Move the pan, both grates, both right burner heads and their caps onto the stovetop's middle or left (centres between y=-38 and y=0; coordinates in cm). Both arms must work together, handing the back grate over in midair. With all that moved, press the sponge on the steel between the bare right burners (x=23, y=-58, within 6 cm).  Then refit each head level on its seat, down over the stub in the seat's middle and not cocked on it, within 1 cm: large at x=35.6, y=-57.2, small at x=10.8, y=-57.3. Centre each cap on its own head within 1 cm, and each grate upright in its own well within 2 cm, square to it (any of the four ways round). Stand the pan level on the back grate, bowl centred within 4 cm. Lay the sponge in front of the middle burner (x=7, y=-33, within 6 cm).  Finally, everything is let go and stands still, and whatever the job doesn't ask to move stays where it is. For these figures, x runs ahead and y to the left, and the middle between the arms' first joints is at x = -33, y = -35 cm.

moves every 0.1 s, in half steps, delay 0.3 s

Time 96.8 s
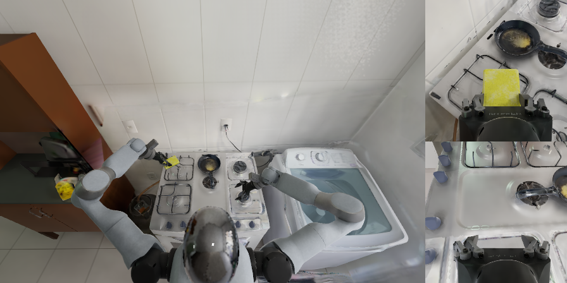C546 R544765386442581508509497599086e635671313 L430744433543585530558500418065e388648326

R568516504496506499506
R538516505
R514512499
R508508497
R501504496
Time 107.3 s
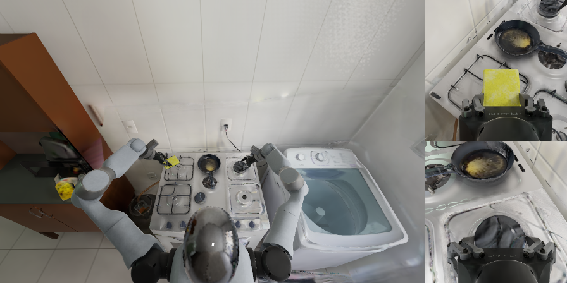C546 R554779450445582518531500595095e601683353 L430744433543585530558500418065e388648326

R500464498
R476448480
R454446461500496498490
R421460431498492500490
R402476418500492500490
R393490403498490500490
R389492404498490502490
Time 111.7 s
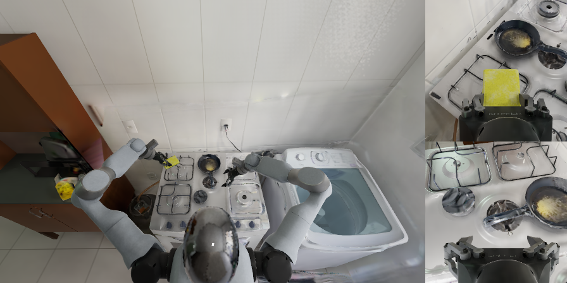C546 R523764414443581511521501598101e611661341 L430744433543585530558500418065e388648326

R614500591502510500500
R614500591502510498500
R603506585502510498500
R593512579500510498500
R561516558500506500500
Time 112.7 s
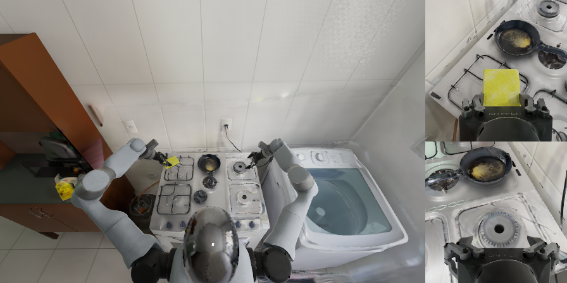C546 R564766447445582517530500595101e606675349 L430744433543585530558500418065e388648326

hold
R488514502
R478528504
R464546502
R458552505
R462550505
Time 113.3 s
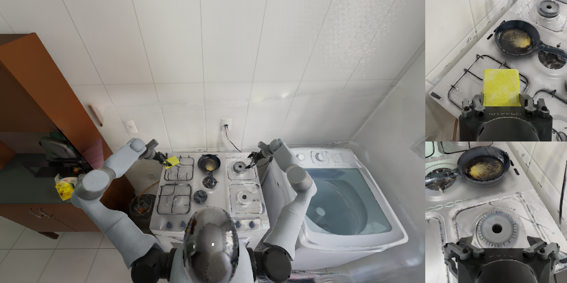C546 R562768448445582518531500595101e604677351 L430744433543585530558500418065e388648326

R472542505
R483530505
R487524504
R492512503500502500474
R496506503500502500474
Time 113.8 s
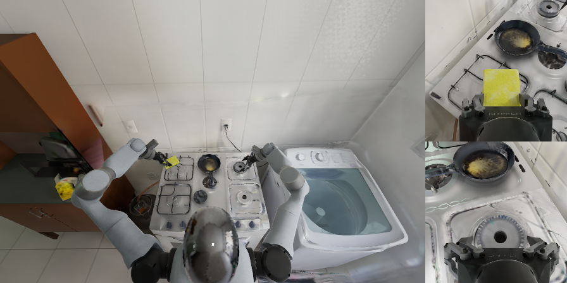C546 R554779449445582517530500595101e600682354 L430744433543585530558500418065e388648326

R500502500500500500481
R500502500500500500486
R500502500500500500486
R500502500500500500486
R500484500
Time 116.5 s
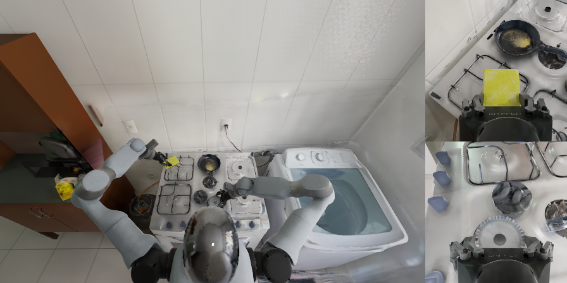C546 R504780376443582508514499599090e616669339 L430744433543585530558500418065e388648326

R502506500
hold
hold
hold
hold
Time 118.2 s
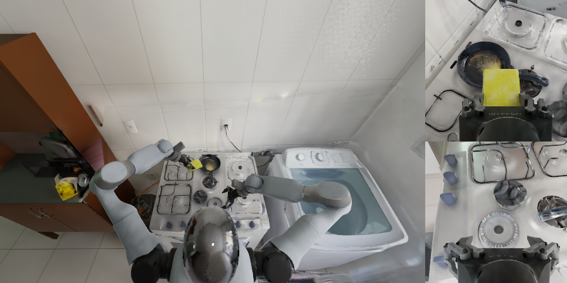C546 R515767375443582509514499599102e625664327 L477749428547585523544500410065e404645339

R499498496 L629514483498514500500
L628512489500512500500e584506538
L628514491502512500500
Re492486503 L626516490502512500500
Re491484504 L625524492500512498500
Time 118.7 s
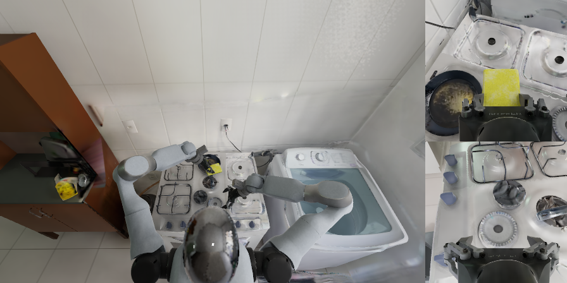C546 R515767374443582508514499599102e624661326 L511753423550585516533499405065e422647349

L623530494500512498500
L603540496500510500500
L587544497500508500500e554560527
L561560501e533572527
L549572501500502498500
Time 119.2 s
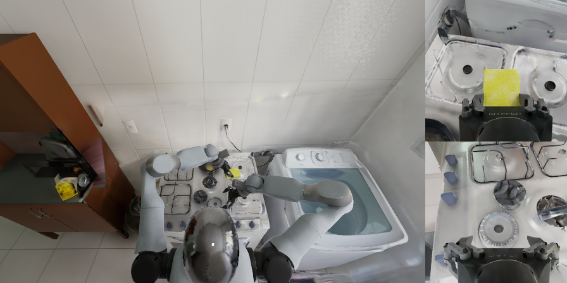C546 R516767374443582508514499599102e624660326 L543761419551585510521499402065e443655357

L525574502
L507568507
Re492488503 L494550511e488548512
Re492488503 L497530505e483540509
L503514504
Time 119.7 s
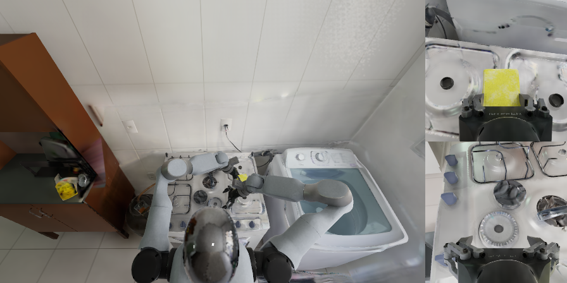C546 R516767374443582508514499599102e623659326 L554778418552585509518499402065e452669362

L501516504
L499520504
L499522504
L496518503e492520503
L494518499e491518504
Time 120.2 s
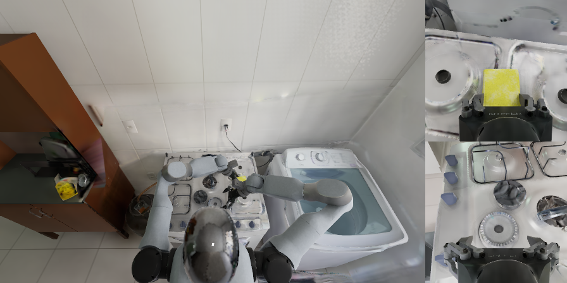C546 R515767374443582508514499599102e623658327 L554783419552585509518499402065e451676364

L493514497
L491512497
L491512497
L491512497
L491512497
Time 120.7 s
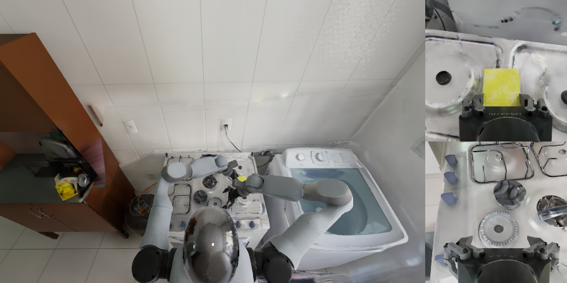C546 R516767374443582508514499599102e622659328 L554784419553584509518499402065e450676364

L491512497
L491512497
L491512497
L491510497
L491510497
L491512497
L491512497
L491512497
L491512497
L491512497
R488516502 L491492497
R478530502 L491474497
R468550502 L494432499
R460560505 L500398500
R464556502 L478386500
R470544501 L448398493502498498500
R476532504 L411424492
R482524503 L396442484500496500500
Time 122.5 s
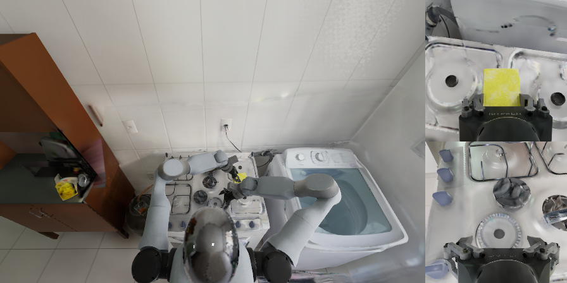C546 R508778375443582508514499599102e616662336 L551768419551585509518499402065e443668361

R491512504500502500474 L381466481500496500500
R496504503500502500473 L378476479500496500500
R498502500500500500481 L374488478498496500500e415456448
R500502500498500500486 L376488480500496498500e425456444
R500502500498500500486 L375490482500496500500
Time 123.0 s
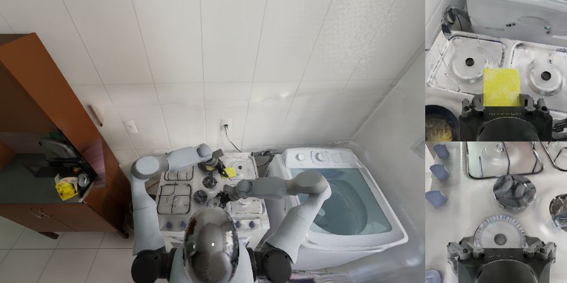C546 R504783376443582509514499599089e612666342 L522754417551585512524500403065e421655353

R500502500500500500486 L373492482500496500500
L377490483500494500500
L376490486500494500500
L379488485500496498500
L376488486500494498500
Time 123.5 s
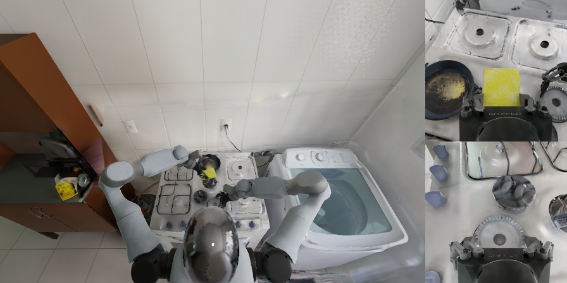C546 R504783376443582509514499599090e612666342 L488753413550585514528500404065e400649338

L374488488502494500500
L376488488502494500500
L388488490
L397488494502494498500
L423488502
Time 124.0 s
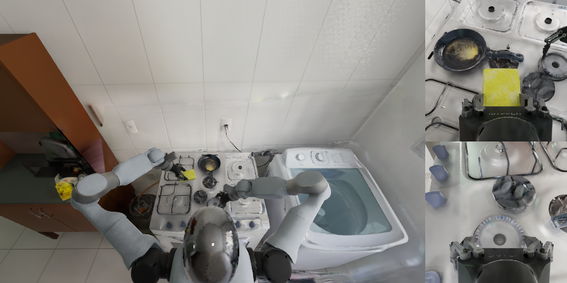C546 R504783376443582509514499599090e612666342 L455751409549585516532500405065e383651323

L447490501
L478490502
L491492506
L499494504
L499494504
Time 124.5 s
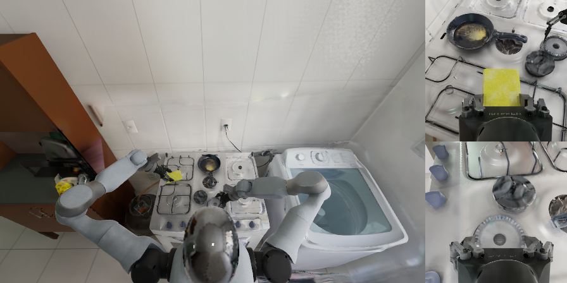C546 R504783376443582509514499599090e612666342 L438750407549585518535499406065e376654313

L501494504
L501494504
L500496502
hold
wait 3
R502482500
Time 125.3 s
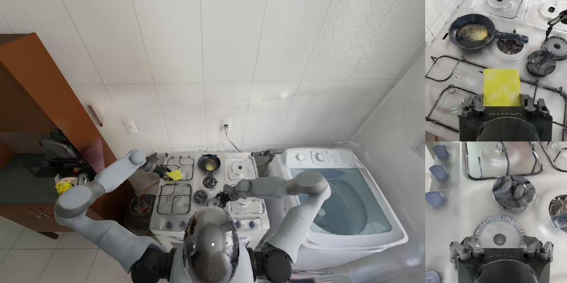C546 R504783376443582509514499599090e612665341 L438749408550585518535500406065e376654313

R502462500
R510440521
R517428540502502502490
R541440582504506501490
R560456609504508501490
R574474629504512499490
R578484630504512499490e506516501
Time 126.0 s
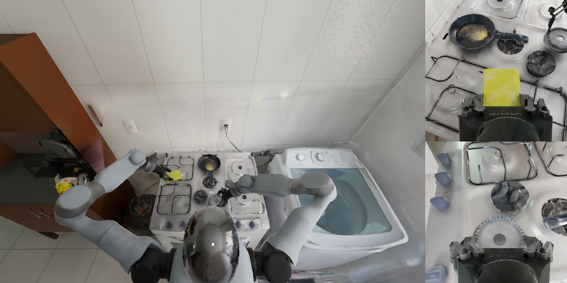C546 R508772380443582507514502599090e614662338 L438749408550585518535500406065e376654313

R578488630504510501490e502522510
R576488629502510502490
R578488630504510499490
R576488629504510499490
R578492626504510499490
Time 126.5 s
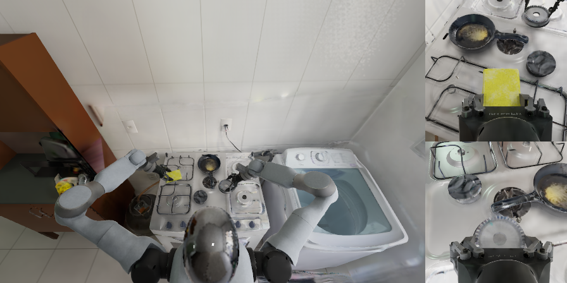C546 R527770409444582511521502598090e614664339 L438749408550585518535500406065e376654313

R578492628504510501490e468542538
R575498621504510501490e465550543
R572504615504510499490
R550520586502506500490
R532530563504506501490
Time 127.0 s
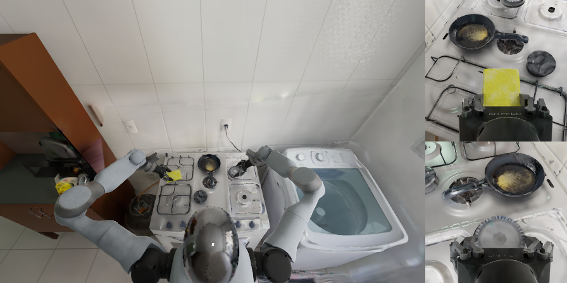C546 R546770438445582515528501596090e607672347 L438749408550585518535500406065e376654313

R516530532
R504520513
R496512509
R495514507
R497504507
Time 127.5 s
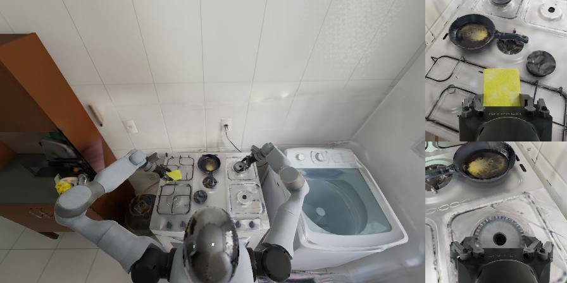C546 R554778449446582517531500595090e600682354 L438749408550585518535500406065e376654313

R499500504
hold
hold
hold
hold
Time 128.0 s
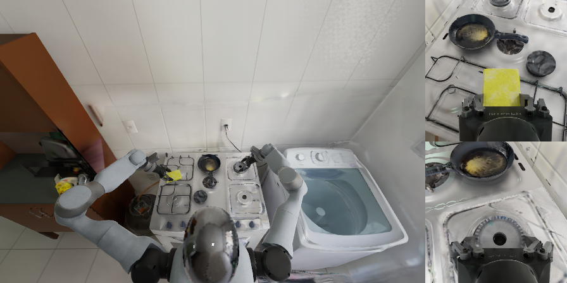C546 R554780450445582518531500595090e599684355 L438749408550585518535500406065e376654313

R498498500500500500514
R500498500500500500513
R506480497500500500511
R513462496
R519446491
R515442483
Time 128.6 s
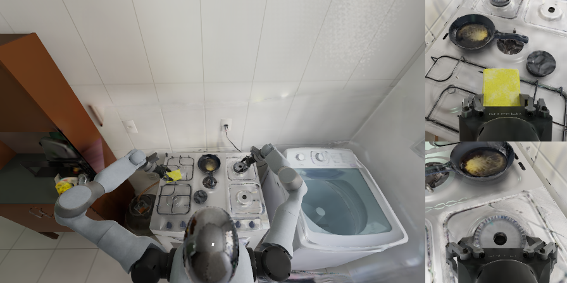C546 R553780450445582517531500595101e600683354 L438749408550585518535500406065e376654313

R480448455500496500500
R451458432500494500500
R423472412500492500500
R412482404500490500500
R405490399500488502500
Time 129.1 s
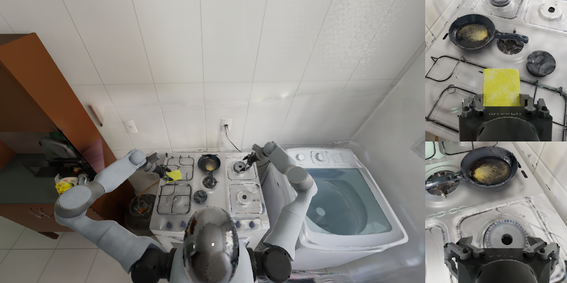C546 R552769442446582517530500595102e607673348 L438749408550585518535500406065e376654313

R407494403500490502500
R405494403498492502500
R401490404500492502500
R404490406500490502500e510496490
R405490403500490502500e505500495
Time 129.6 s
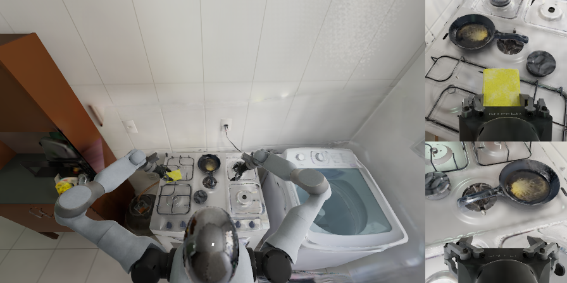C546 R529768419445582514524500597102e613665341 L438749408550585518535500406065e376654313

R406492407500492502500
R403496404498490500500
R409498415500490500500
R417504425500492500500
R442510449
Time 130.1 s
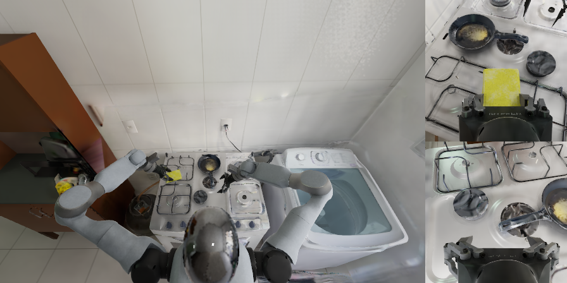C546 R506767396444582510518500598102e612664341 L438749408550585518535500406065e376654313

R460512469
R482506489e481488509
R493500493e488484502
R501496504
R500496502
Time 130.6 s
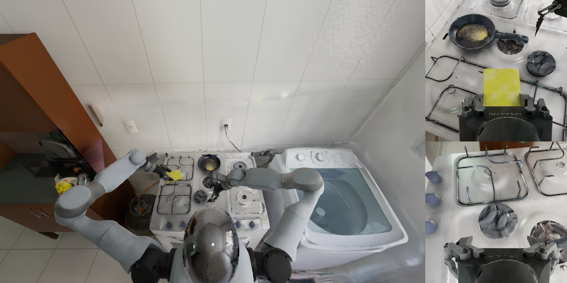C546 R493770385444582508515500599102e607665345 L438749408550585518535500406065e376654313

R500494502
R500494502
hold
hold
hold
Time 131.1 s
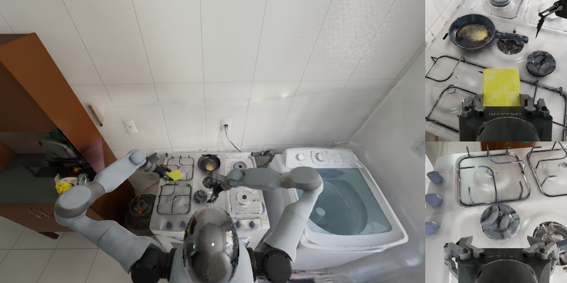C546 R492769385444582508514500599102e605663346 L438749408550585518535500406065e376654313

R491516504
R479534506
R470548503
R466550504
R464538504
R462526505
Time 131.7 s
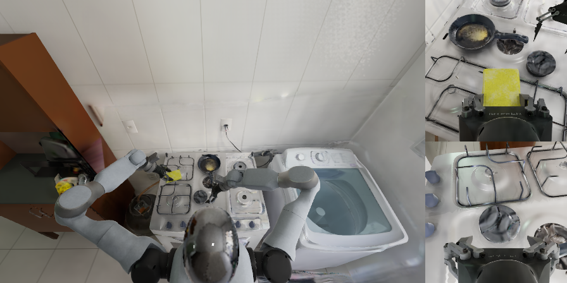C546 R489775385444582509514500599102e602665349 L438749408550585518535500406065e376654313

R463510507e463500519
R467504506e464494517
R483500507502498500479
R495500505502500500479
R500502502500500500485
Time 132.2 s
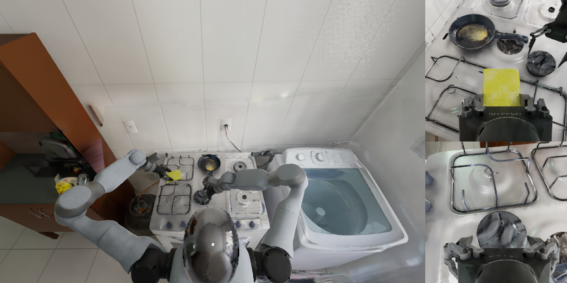C546 R480780386443582508514500599102e595669354 L438749408550585518535500406065e376654313

R500502500500500500487
R500502500500500500487
R500502502500500500487
hold
R500482502
R500464502
R518444519
R537438534500502502490
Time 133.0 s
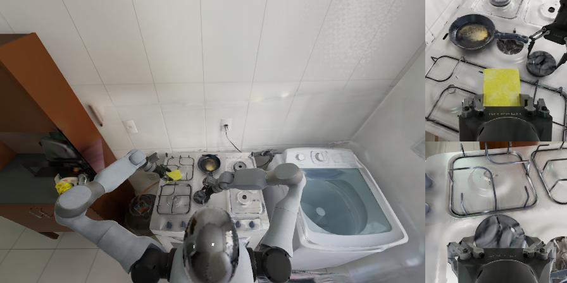C546 R480780387444582508514500599095e594667354 L438749408550585518535500406065e376654313

R569452567502506500490
R591468587502508500490e537476469
R603484599502510500490
R607490599502510500490
R607494597502510500490
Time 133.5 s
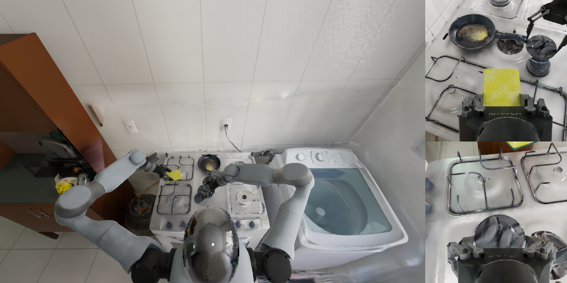C546 R492769396443582508516501599095e599663350 L438749408550585518535500406065e376654313

R605494599502510500490
R605496597502510502490
R607498597502510500490e516528499
R609500596502510500490
R603494597502510502490
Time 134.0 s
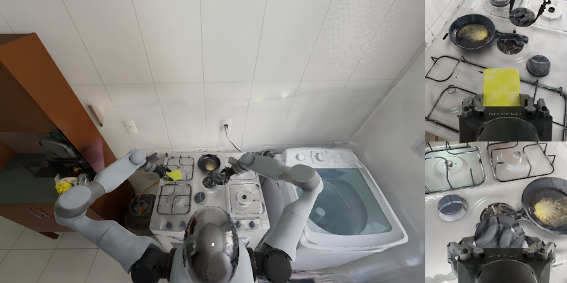C546 R517768419444582512522500598095e605664347 L438749408550585518535500406065e376654313

R606498595502510500490
R606506595502510500490
R590520581502508500490
R578532569502506498490
R544536541
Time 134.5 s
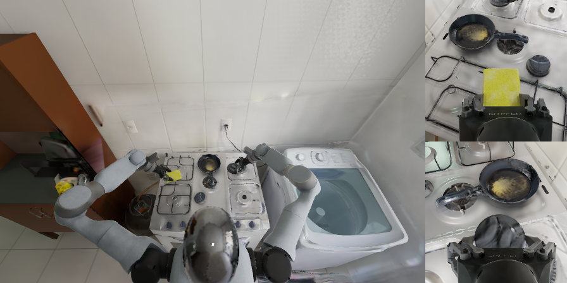C546 R544768441445582516528500596095e604672349 L438749408550585518535500406065e376654313

R520536523
R503528506
R496522503
R497508505
R496500503
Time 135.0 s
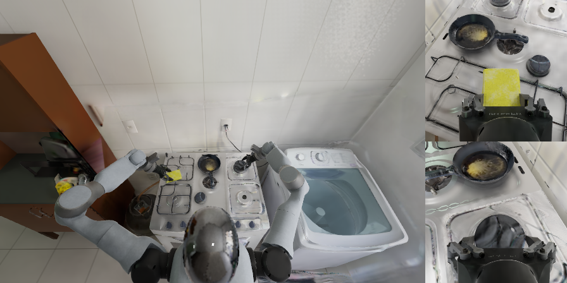C546 R555778450446583517530500595095e599681354 L438749408550585518535500406065e376654313

hold
hold
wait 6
R498498500500502502514
R500498500500502502508
R510482498500500500506
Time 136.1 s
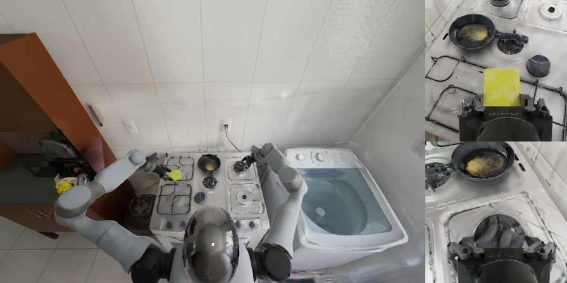C546 R554779450446582518530500595095e599682354 L438749408550585518535500406065e376654313

R518466497
R516452489
R512450476
R477460449500496500500
R448470428
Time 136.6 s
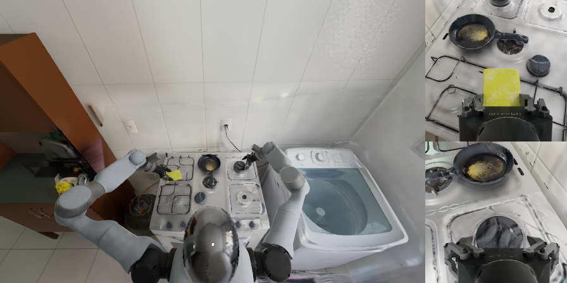C546 R556773449445582518531500595101e602679352 L438749408550585518535500406065e376654313

R418488407498492500500
R407496401498490500500
R402504398496490499500
R403506402498490500500
R401504402498490500500e516494485
